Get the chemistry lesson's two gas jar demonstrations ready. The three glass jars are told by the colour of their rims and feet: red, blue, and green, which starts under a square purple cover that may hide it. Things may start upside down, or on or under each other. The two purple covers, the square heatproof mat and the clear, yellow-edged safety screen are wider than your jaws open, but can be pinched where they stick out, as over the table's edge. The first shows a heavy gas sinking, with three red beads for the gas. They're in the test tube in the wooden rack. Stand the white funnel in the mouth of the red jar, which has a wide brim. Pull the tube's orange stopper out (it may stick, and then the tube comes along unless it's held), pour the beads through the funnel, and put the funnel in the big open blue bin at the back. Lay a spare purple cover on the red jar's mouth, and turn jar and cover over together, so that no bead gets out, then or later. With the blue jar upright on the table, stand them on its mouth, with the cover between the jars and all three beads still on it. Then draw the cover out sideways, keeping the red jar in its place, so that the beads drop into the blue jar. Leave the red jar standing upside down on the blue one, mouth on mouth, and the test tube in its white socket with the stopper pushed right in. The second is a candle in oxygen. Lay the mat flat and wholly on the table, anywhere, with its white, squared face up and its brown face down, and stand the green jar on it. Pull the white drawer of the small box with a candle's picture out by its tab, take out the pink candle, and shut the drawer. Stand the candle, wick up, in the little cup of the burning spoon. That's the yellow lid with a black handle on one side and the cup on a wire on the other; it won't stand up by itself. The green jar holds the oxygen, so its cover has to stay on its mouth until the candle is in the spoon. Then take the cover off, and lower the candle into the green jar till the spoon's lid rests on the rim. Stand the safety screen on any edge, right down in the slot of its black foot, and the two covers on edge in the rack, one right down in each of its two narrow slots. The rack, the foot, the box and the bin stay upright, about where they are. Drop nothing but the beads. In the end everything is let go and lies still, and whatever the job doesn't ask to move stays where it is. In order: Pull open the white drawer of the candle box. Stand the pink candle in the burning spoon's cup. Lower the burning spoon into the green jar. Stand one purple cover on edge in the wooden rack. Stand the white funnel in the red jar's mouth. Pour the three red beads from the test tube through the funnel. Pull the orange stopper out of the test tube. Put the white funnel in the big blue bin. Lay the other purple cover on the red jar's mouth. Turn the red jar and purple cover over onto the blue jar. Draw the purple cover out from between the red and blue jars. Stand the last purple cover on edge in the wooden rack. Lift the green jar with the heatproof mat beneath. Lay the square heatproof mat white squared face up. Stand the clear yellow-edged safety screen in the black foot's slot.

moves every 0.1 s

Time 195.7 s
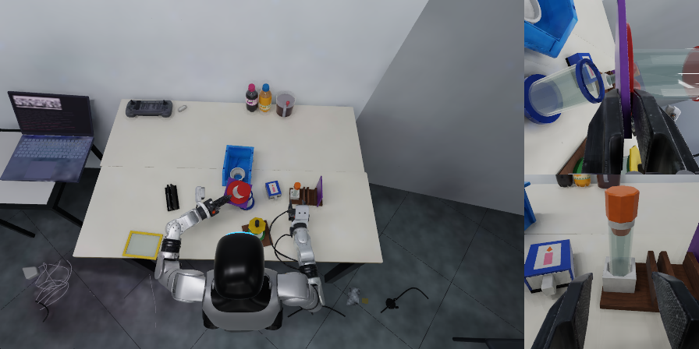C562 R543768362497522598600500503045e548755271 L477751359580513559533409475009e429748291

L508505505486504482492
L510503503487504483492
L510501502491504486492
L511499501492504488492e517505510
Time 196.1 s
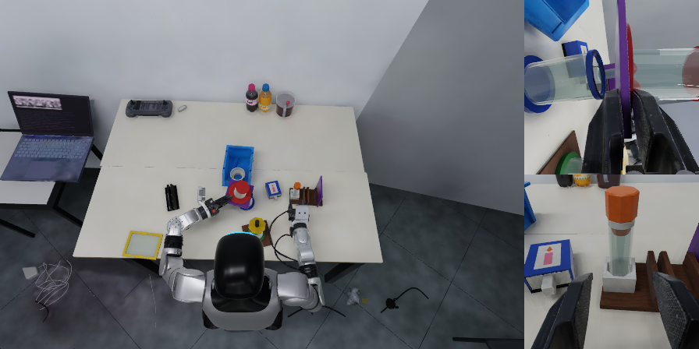C562 R543768362497522598600500503045e548755271 L478755360583509555518402490009e431748294

L510498502493504488492e518506511
L509499502493504489492
L503499503496502493492
L507497502496502492492
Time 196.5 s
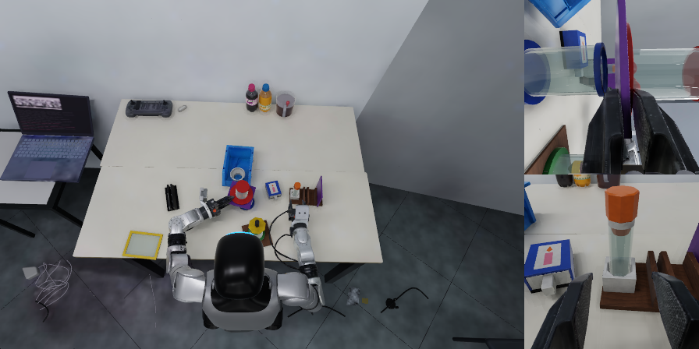C562 R543768362497522598600500503045e548755271 L479757360585507553509400499009e436749296

L509496502496503491492
L509494503498503492492e512501509
L508492502500502494492e510501507
L506492501501502497492
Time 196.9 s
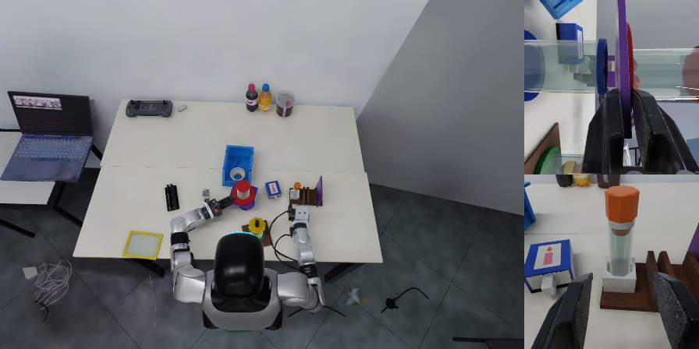C562 R543768362497522598600500503045e548755271 L481758360586504551503400503009e438750298

L503491502
L504492501
L505490501503501497492
L504491501502501497492
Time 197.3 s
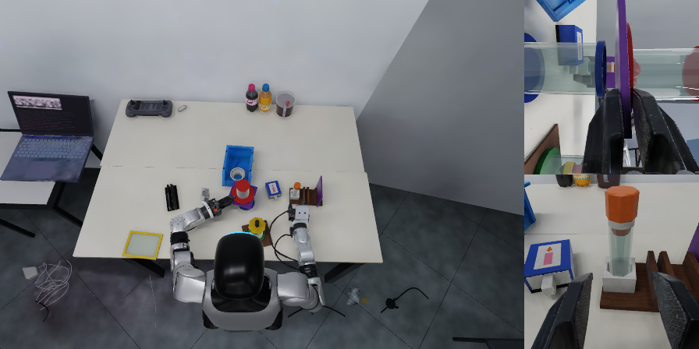C562 R543768362497522598600500503045e548755271 L481757360586504551503400503009e438750298

L504493501
L503496500
L502500499
hold
